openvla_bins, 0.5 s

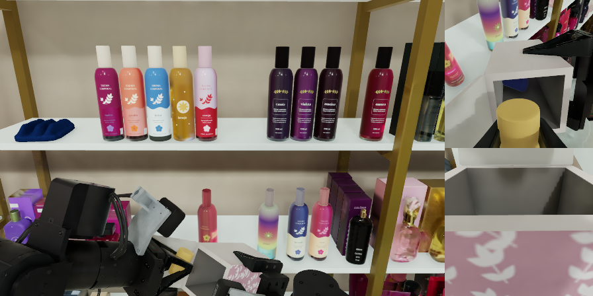R 18 236 532, -62 -20 76, 33 -94 3, 84. L -68 183 468, 68 26 68, 64 24 -73, 25. Camera 498, 0 -95 -32

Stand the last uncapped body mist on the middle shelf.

128 126 128 131 127 129 181 128 127 128 129 128 128 0
